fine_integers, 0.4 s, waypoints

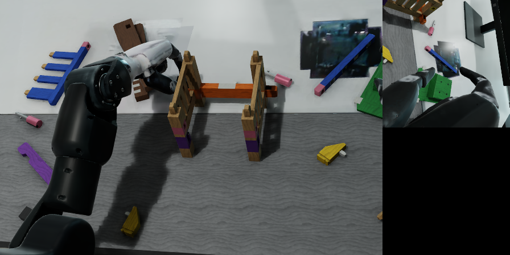R 484 -252 183, 69 47 -55, 68 -14 72, 35, tips 3 86 173, 5 143 186, -7 91 119, -28 92 121, -46 95 119. L 576 64 57, 8 -48 -87, 99 -3 11, 11, tips 14 109 162, 16 146 169, 22 103 108, 41 105 108, 58 110 105. Camera -27 -184 720, 58 25 -77, 16 -97 -19
48379,-25207,18308,17594,19069,13585,3469,250,8610,17348,469,14342,18568,-735,9056,11912,-2751,9233,12148,-4588,9497,11928,57575,6364,5724,19601,18426,-3967,1125,1379,10862,16234,1596,14623,16860,2173,10276,10793,4125,10536,10843,5792,10991,10464

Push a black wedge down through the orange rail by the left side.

48379,-25198,18308,17592,19070,13587,4001,248,8626,17344,470,14287,18563,-735,9057,11908,-2752,9233,12148,-4588,9497,11928,57634,6333,5683,19576,18385,-3964,3030,1378,10848,16239,1599,14734,16887,2173,10276,10793,4125,10536,10842,5792,10992,10464
